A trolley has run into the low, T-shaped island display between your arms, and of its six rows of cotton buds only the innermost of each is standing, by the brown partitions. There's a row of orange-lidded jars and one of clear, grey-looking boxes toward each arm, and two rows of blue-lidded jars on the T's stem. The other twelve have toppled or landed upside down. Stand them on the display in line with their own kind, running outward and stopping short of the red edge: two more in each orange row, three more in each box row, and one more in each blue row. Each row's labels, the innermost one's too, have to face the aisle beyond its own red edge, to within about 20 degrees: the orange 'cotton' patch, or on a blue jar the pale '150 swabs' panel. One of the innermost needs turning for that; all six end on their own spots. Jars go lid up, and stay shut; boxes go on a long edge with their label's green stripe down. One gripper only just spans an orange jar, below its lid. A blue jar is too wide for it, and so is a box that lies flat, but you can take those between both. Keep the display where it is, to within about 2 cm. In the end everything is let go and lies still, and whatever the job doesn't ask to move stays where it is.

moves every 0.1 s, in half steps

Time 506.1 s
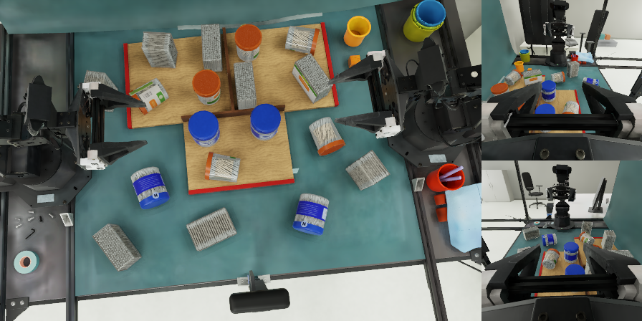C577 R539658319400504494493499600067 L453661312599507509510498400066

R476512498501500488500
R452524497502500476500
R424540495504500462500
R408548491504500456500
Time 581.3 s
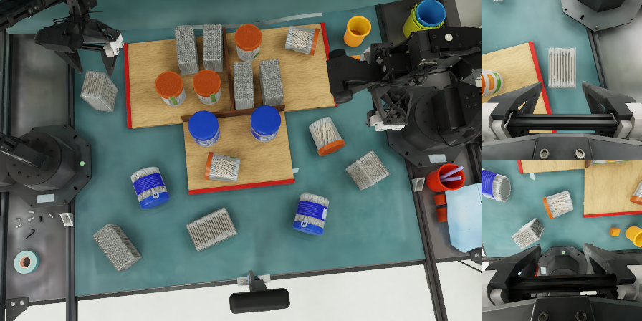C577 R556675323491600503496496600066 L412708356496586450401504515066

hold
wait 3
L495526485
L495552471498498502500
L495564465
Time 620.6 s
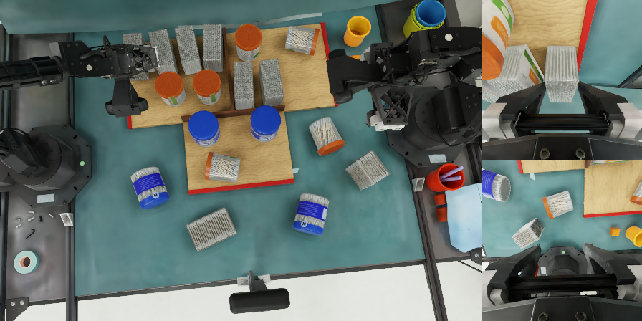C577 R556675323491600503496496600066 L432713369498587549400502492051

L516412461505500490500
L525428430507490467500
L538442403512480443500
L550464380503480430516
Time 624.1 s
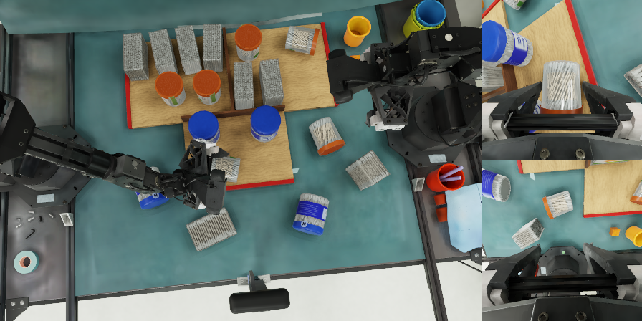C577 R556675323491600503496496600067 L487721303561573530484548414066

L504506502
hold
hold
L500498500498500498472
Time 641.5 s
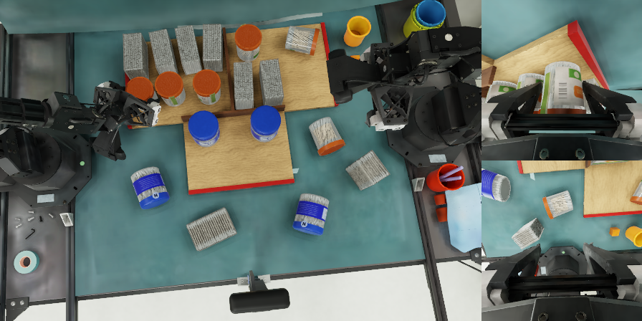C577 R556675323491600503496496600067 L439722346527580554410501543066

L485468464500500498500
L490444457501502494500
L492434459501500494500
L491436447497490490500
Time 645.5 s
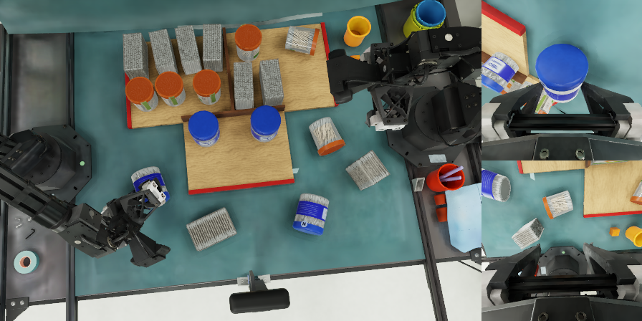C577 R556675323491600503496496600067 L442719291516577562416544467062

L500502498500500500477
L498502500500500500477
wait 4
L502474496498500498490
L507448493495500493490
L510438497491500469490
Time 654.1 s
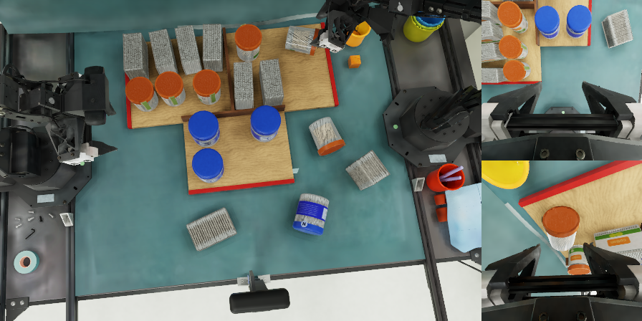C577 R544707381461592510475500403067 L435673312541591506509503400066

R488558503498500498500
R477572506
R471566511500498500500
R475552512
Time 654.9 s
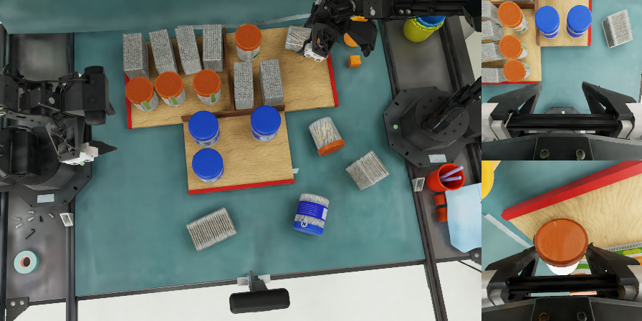C577 R539722383461592509474499403067 L435673312541591506509503400066

R496498502
R496498502502498498471
R498498502500498500471
R498498502500498500480
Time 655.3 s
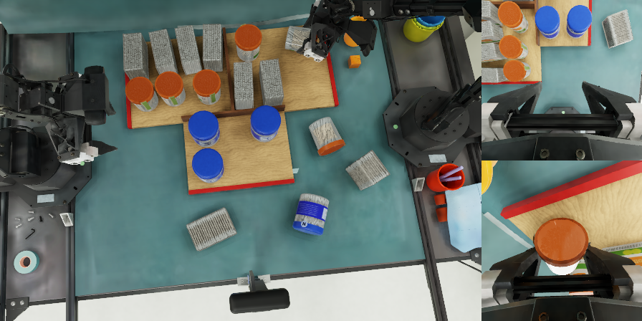C577 R538722383461592509475500403059 L435673312541591506509503400066

R500498504500502500480
R500500504500502500480
hold
hold
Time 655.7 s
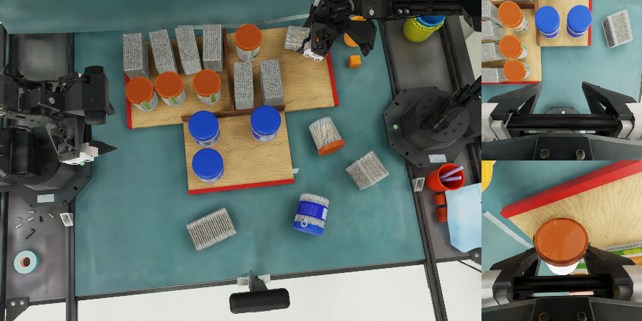C577 R538722383462592509475500403059 L435673312541591506509503400066

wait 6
R500472500502500500490
R500444502504498500490
R501432494513482487490
R504434484525468472490
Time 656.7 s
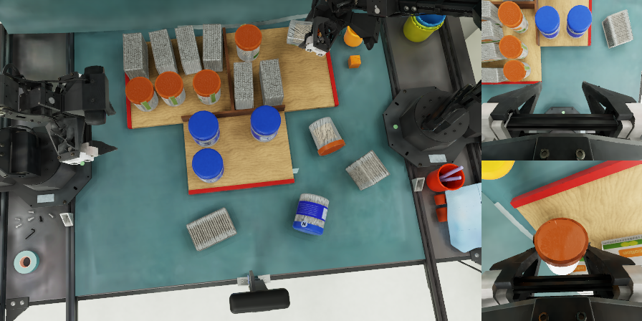C577 R539715383466593511479504402059 L435673312541591506509503400066

R505448470532454459490
R508456465535446451490
R512464463537444449490
R513468465539446450490
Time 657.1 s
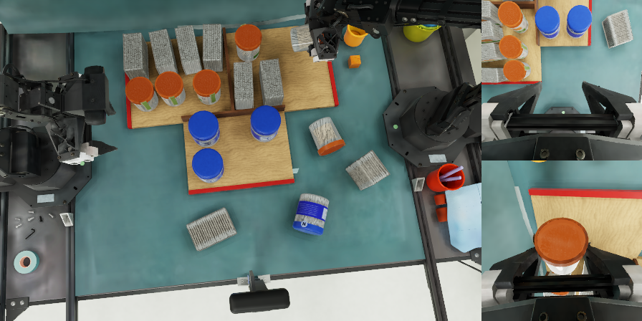C577 R541708378489597523513524404059 L435673312541591506509503400066

R520482464538446445490
R524490462536446443490
R522492462536446443490
R522494464538446445490
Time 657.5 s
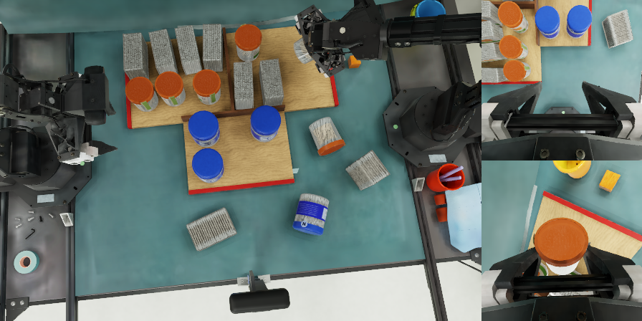C577 R543705372508590543551533421059 L435673312541591506509503400066

R524498464538446443490
R524500464538448443490
R523500466538446443490
R523502468538446443490
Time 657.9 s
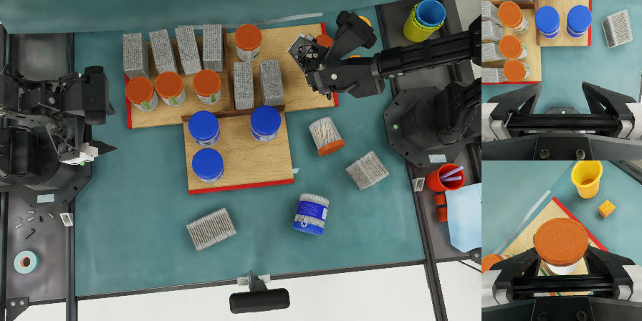C577 R545704365517574565581526448059 L435673312541591506509503400066

R523510472538446443490
R523514472540446444490
R520524480535452449490
R516530485533456453490
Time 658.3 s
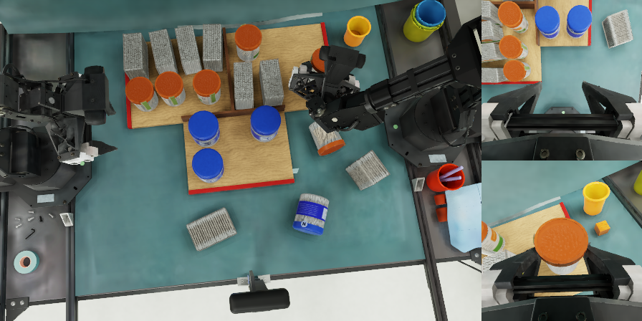C577 R546707359514554583597507478059 L435673312541591506509503400066

R513540495521472470490
R510548501514486483490
R510542505507496493490
R510534503505496494490
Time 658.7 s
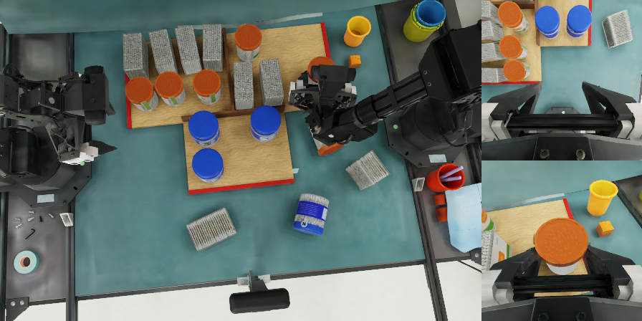C577 R546715358512548587599499487059 L435673312541591506509503400066

R506516503504498496490
R500504502504498498490
R504500502
R504500502
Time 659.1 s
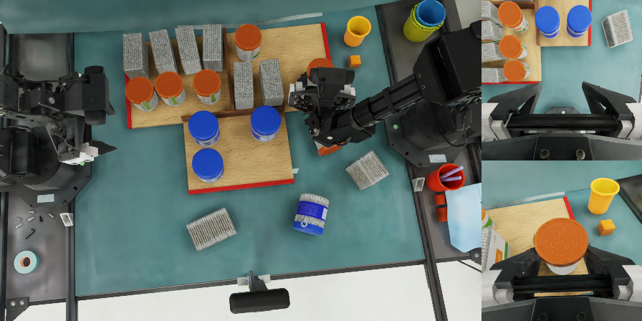C577 R546716358512547587599499487059 L435673312541591506509503400066

hold
hold
R504500502
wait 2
R504502502
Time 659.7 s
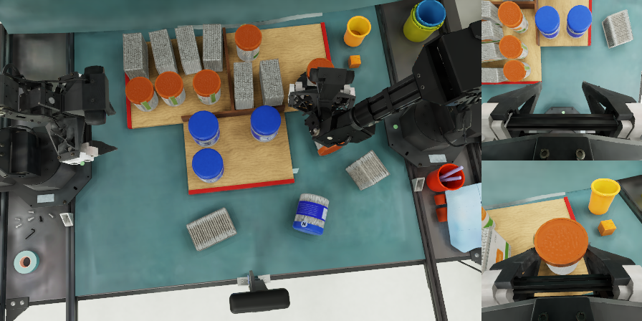C577 R545716359511547588599499487059 L435673312541591506509503400066

hold
hold
R504500500
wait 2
R502500500500500500514
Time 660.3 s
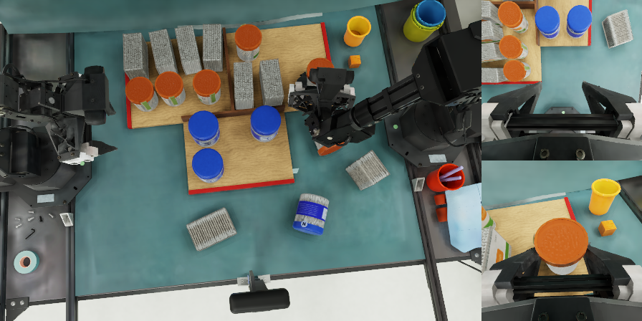C577 R545716359511547588599499488059 L435673312541591506509503400066

R504500500500500500509
R502500498500500500507
hold
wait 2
R492482479500500504500
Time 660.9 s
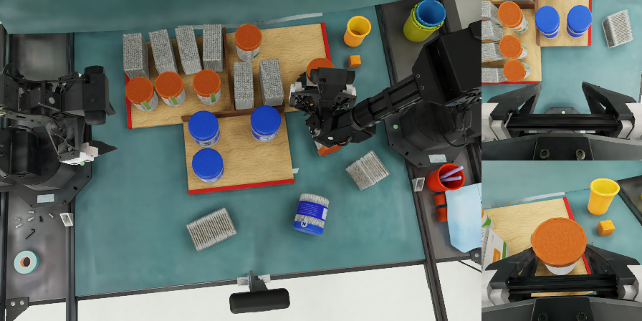C577 R546717358512547588599498487066 L435673312541591506509503400066

R488466457
R482456436497498506500
R481452426497498506500
R485450444487490489500
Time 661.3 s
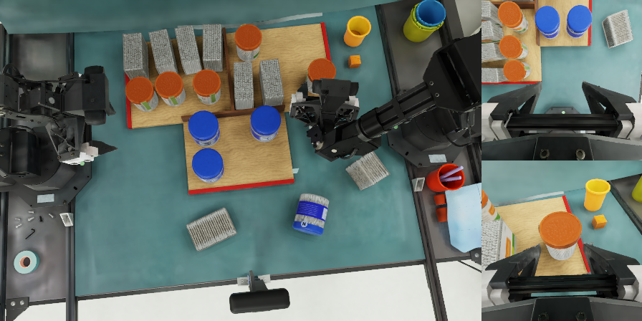C577 R545710349511547587599497488066 L435673312541591506509503400066

R489448465477484472500
R491446487466482462500
R494446497460482458500
R495448508454480455500
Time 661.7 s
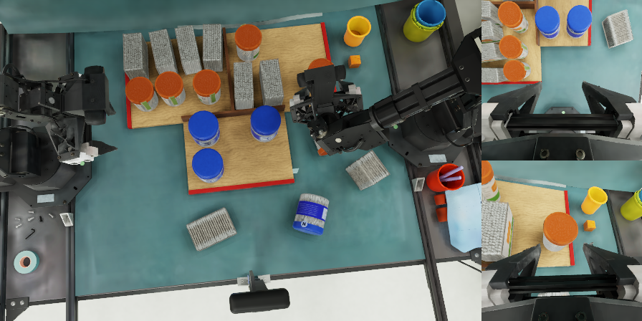C577 R545702347516560578594468505066 L435673312541591506509503400066

R495450514450476455500
R492454517448470457500
R492456517446466458500
R490458519443462464500
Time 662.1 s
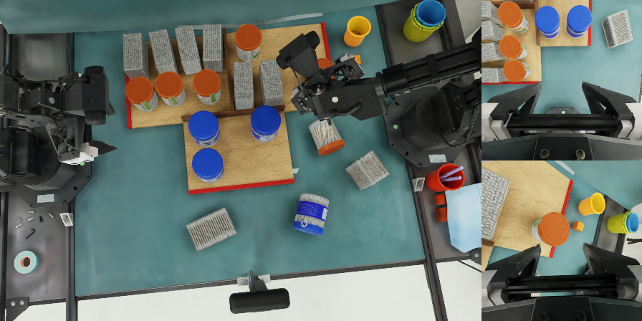C577 R545697350526576560574445538066 L435673312541591506509503400066

R490460521443458470500
R490462523442454476500
R487464525441450482500
R487468525441446488500
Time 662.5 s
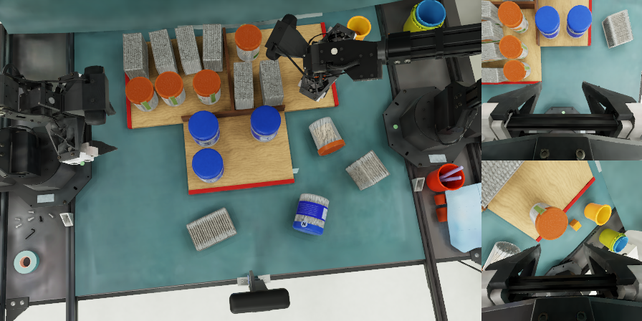C577 R544694354529588537543453577066 L435673312541591506509503400066

R487470527442444492500
R485472527444440500500
R485476529443438504500
R485480531445436511500
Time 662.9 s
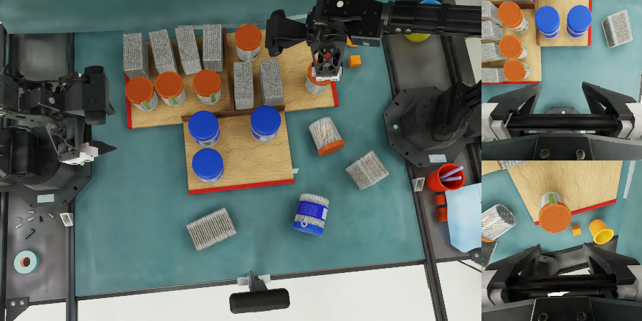C577 R544692358524596513504486599066 L435673312541591506509503400066

R485484531446434515500
R485492529448432521500
R485496529447432527500
R485500529450432533500
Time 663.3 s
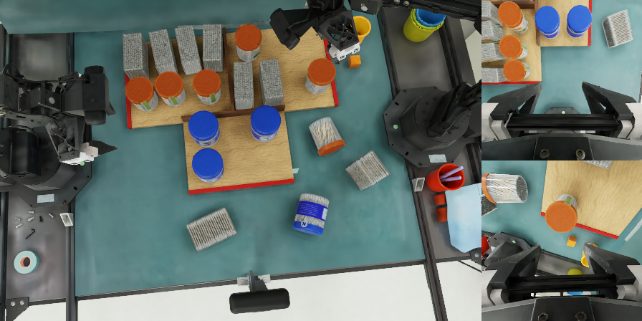C577 R544691362516598487459518590066 L435673312541591506509503400066

R483500530452434537500
R483506528456434542500
R485510527455436546500
R486518525457438552500
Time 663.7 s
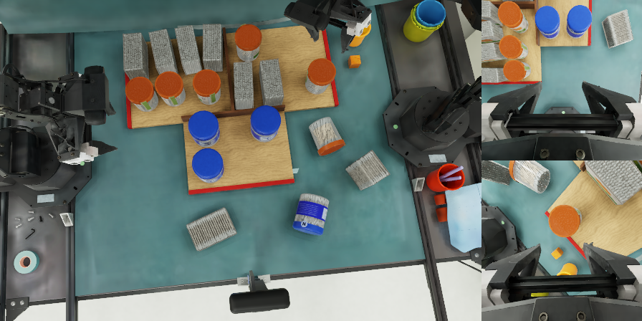C577 R545694365505592462421527555066 L435673312541591506509503400066

R486522523458440556500
R484526519464448557500
R484528515467456553500
R485530507474468542500
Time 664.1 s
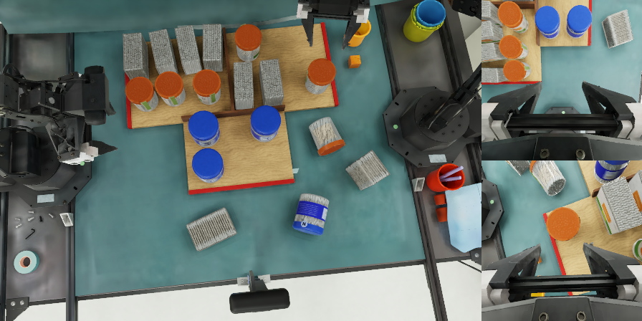C577 R546699367495581441402509520066 L435673312541591506509503400066

R488528501479478534500
R489532493488488521500
R489536487493496511500
R491524489
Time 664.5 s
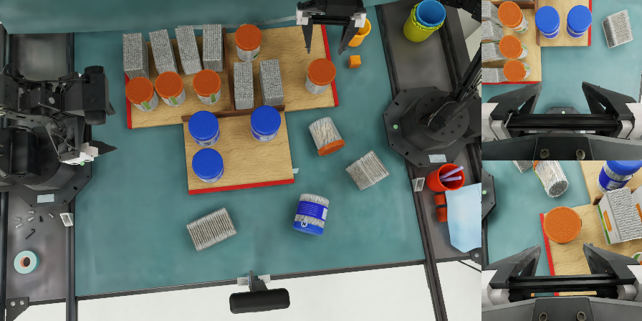C577 R546705366492575434401500512066 L435673312541591506509503400066

R490510495
R490500497
R492498497
R492496499
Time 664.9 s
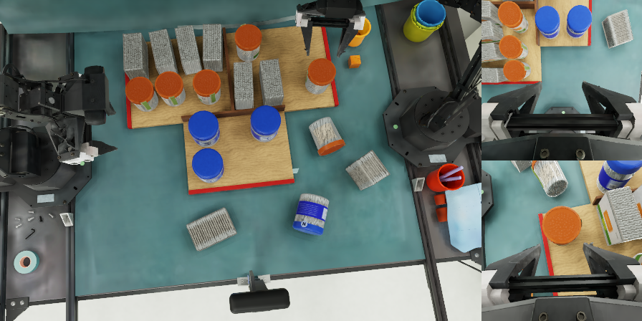C577 R545706366491575434401499512066 L435673312541591506509503400066

R492496499
R494498501
hold
hold
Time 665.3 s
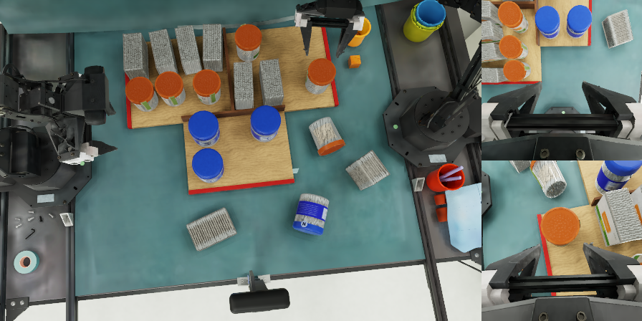C577 R545706366491575434401498512066 L435673312541591506509503400066

hold
R499522488502494500500
R501546474502488500500
R500560458500486498500
R503562448498488496500
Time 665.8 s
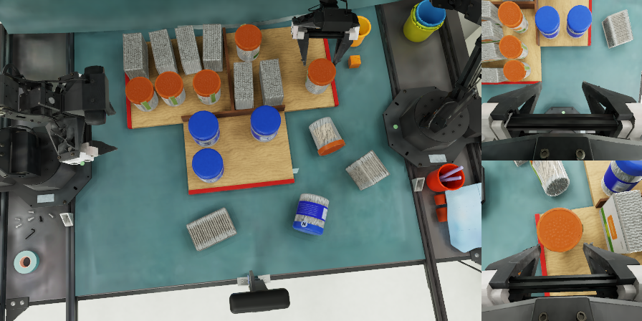C577 R544713361494575434400497505066 L435673312541591506509503400066

R503542454500494498500
R502524462502498500500
R502512476
R505508486498500500500
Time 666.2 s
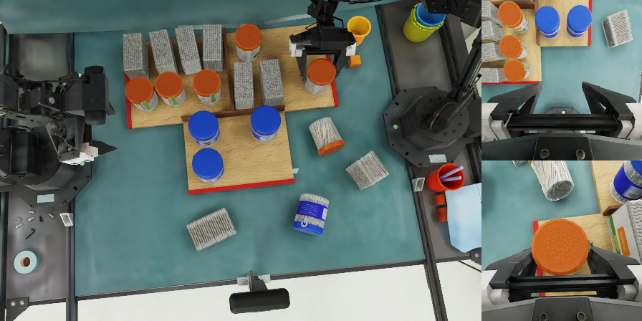C577 R544718355496575434400498503066 L435673312541591506509503400066

R505502494
R504500498
R506500499500500498472
R504500498500500498472
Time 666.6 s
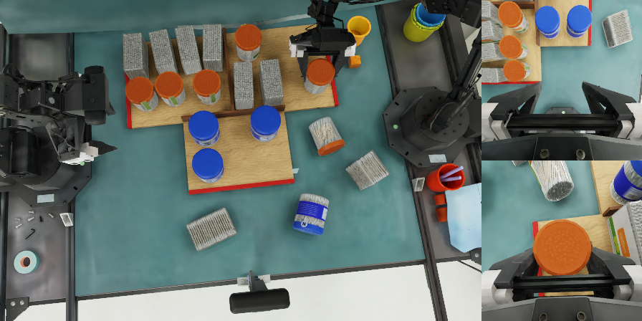C577 R544718355496575434400497503060 L435673312541591506509503400066

R504500498500500498479
R504500498500500498480
R504500498500500498480
R504500498
R504500498
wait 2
R497470506502500502490
R493442507504502504490
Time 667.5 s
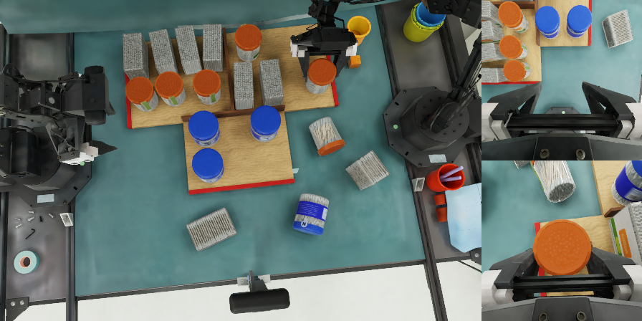C577 R545716355497575434400499503059 L435673312541591506509503400066

R476412524503528506490
R460396540503552506490
R444400557503570508490
R439410570501578510490
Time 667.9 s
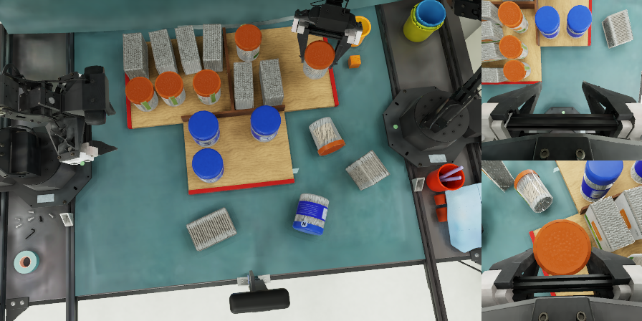C577 R539702360478576439406500534059 L435673312541591506509503400066

R432422574501580510490
R428428577503582510490
R428438579505582511490
R430446578505580511490
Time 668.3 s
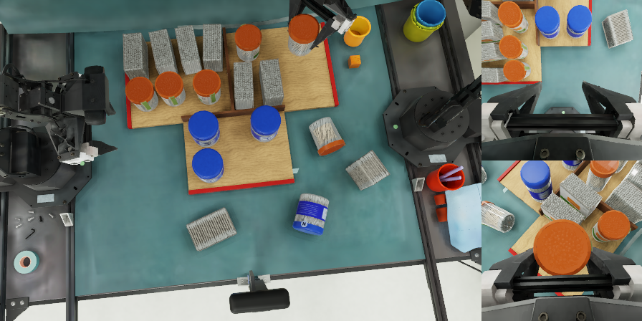C577 R529693371451576458434499575059 L435673312541591506509503400066

R434466574503580508490
R439484570503582508490
R457536550501560506490
R471580527502538504490
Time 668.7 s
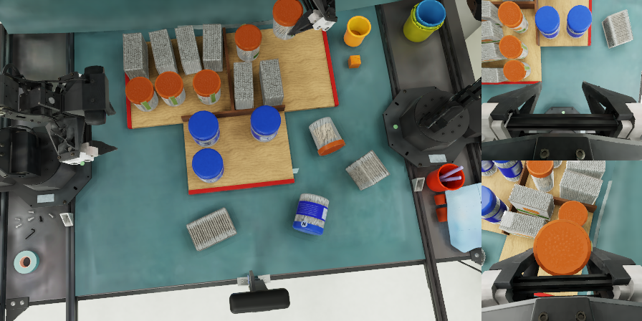C577 R521695381437576483470497595059 L435673312541591506509503400066

R484604515500520502490
R491606509500510502490
R493586507
R493570505
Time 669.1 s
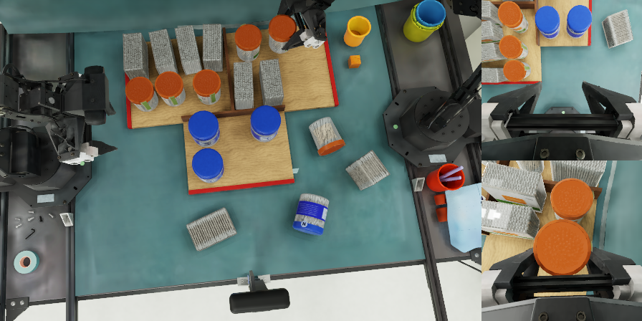C577 R520712382436576486475497597059 L435673312541591506509503400066

R495550508
R495538508
R495522508
R495510506
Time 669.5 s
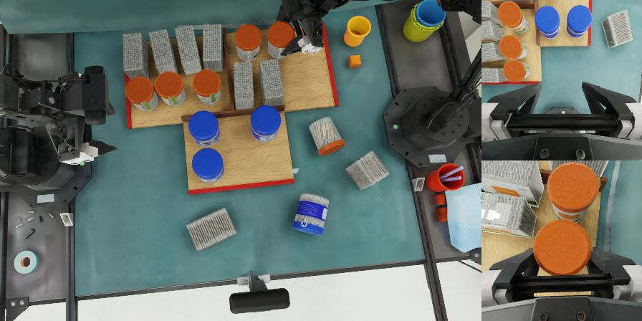C577 R520718382436575486476497597059 L435673312541591506509503400066

R495502506
R495502506
R495502506
R495502506
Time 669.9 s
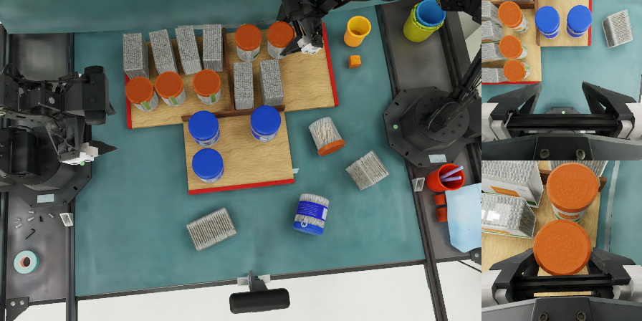C577 R519718382435575486476497597059 L435673312541591506509503400066

R497502506
R497500506
R498500504
R498500504
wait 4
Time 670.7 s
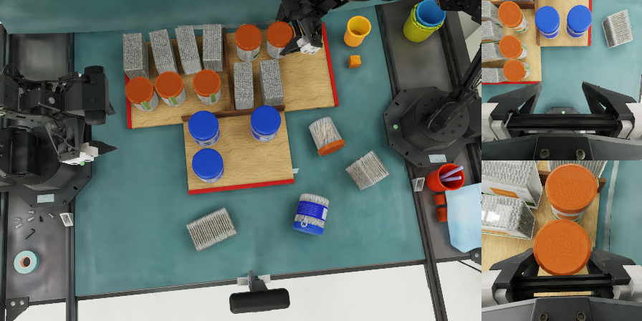C577 R519718382435575486477497597059 L435673312541591506509503400066

R500500504500500500514
R500500502500500500508
R502500500500500500506
R500496502
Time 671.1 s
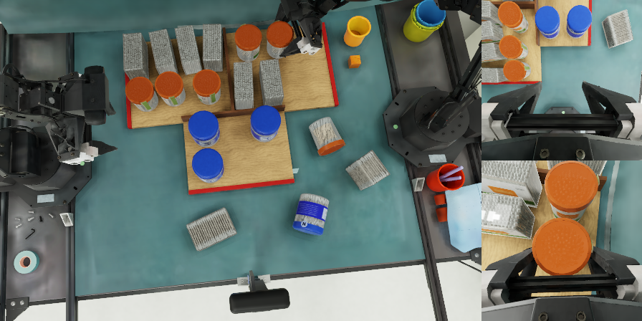C577 R519719382435575486477498597066 L435673312541591506509503400066

R500496500
R500496500
R517476508
R537456516504500502500
R547436517
R551430515
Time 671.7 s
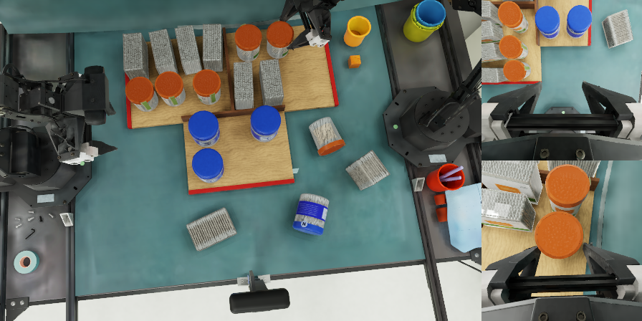C577 R524712385435575487476496597066 L435673312541591506509503400066

R541422488510492499500
R537416470518484498500
R533412429527468493500
R534410397533456489500
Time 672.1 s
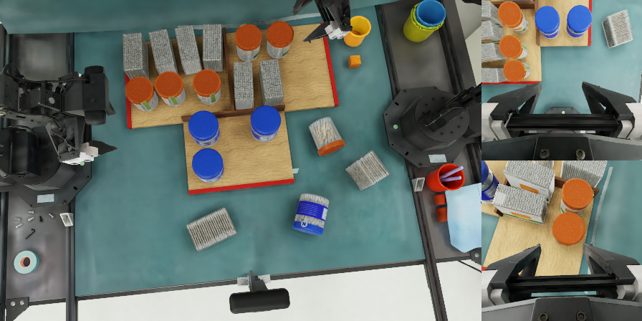C577 R531697379438578489464484592066 L435673312541591506509503400066

R533422367536442481500
R535438353538436478500
R535460347539428472500
R535476345541422470500
